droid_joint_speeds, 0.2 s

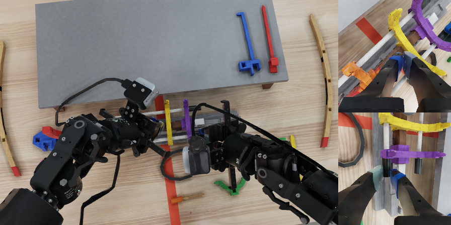R joints 15 34 -51 86 -20 24 -5, 280 -70 66, 45 44 -78, 86 1 51, 11. L joints -32 -22 55 64 -55 -15 36, 308 11 69, 21 -60 -77, -65 -68 35, 0. Camera 130 14 824, 26 -3 -97, -12 -99 0

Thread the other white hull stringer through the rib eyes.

[0.01, 0.00, 0.01, 0.00, 0.05, 0.03, 0.04, 0.65, 0.00, 0.00, 0.00, 0.00, 0.00, 0.00, 0.01, 1.00]
